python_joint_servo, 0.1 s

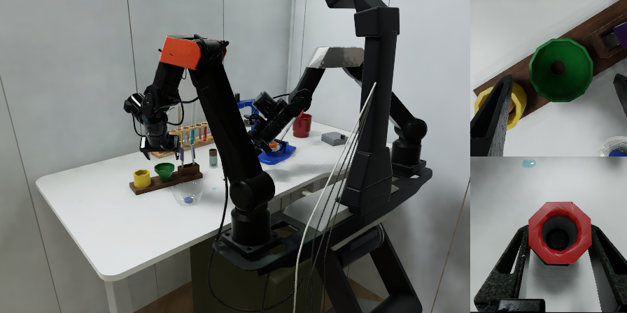R joints 54 132 -70 -19 10 -17, 286 119 68, 22 69 -69, 95 -31 0, 42. L joints 11 114 -59 3 -25 39, 400 331 91, 47 -32 -82, -58 -82 -1, 77. Camera -496 756 501, 73 -57 -39, -61 -79 0
right.servo_j([0.934, 2.307, -1.221, -0.334, 0.183, -0.291])
right.gripper.move(0.042)
left.servo_j([0.185, 1.991, -1.022, 0.056, -0.435, 0.684])
left.gripper.move(0.077)

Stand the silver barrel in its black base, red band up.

right.gripper.move(0.033)
left.gripper.move(0.078)
